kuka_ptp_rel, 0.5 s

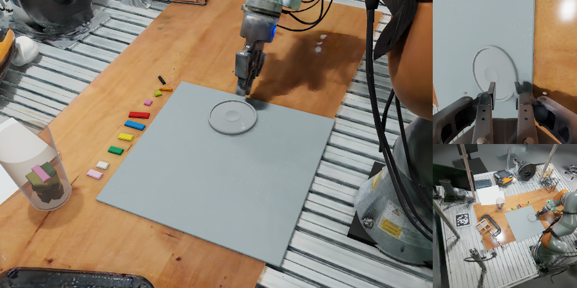R joints -47 44 10 -96 20 65 -51, 411 -145 46, 0 57 -82, 1 -82 -57, 29. Camera 67 565 739, 35 -57 -74, -89 -46 -6

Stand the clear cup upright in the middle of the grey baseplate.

PTP_REL {A1 9.23, A2 -13.45, A3 0.95, A4 -2.52, A5 -2.12, A6 1.26, A7 14.16}
GRIP(30.1)
